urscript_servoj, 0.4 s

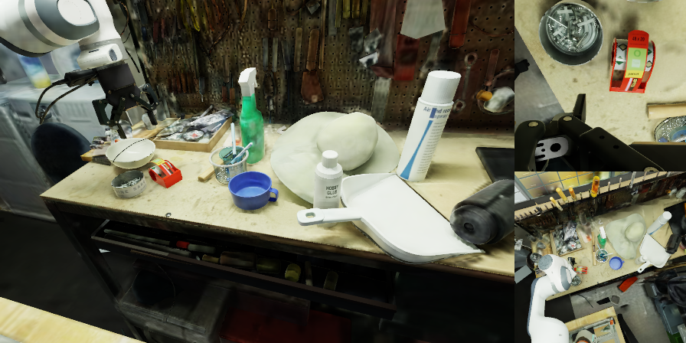R joints -34 1 26 -127 -13 125 109, 505 -109 150, -6 -17 -98, 94 -35 1, 88. Camera -13 -599 425, 79 27 -55, 28 -96 -8
servoj([-0.5913, 0.0149, 0.4493, -2.2171, -0.2340, 2.1745, 1.9008])
rq_move(0)

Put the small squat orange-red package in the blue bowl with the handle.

servoj([-0.5963, 0.0791, 0.4450, -2.1734, -0.2690, 2.1608, 1.9869])
